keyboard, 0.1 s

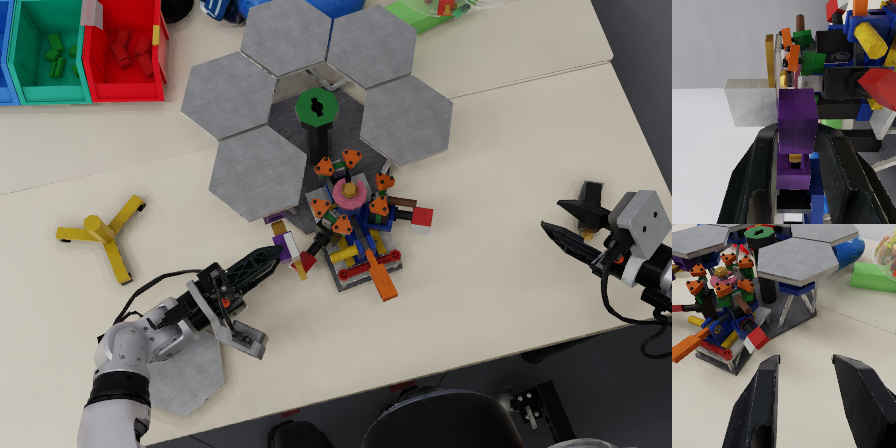R 250 723 243, -72 35 60, 65 6 75, 30. L -73 795 220, 81 -3 59, 1 100 4, 20. Camera 929, 0 95 31, 100 0 0

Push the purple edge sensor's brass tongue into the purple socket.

R> x1 L> w1 x20
